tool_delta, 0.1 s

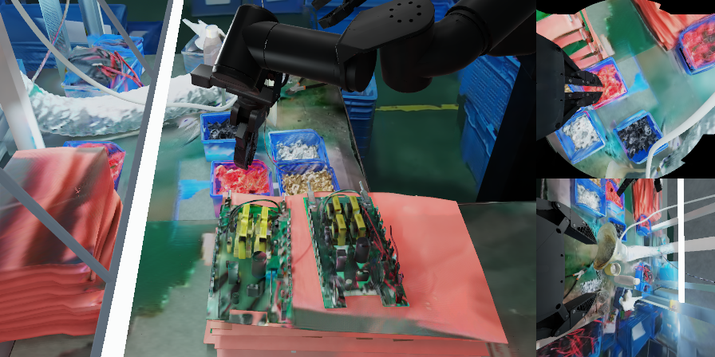R 109 575 1330, -81 58 -6, -8 0 100, 108. L -53 699 891, -13 99 6, 40 -1 92, 14. Camera 800, 0 64 77, 100 0 0

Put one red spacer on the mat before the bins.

L472517499501500503486
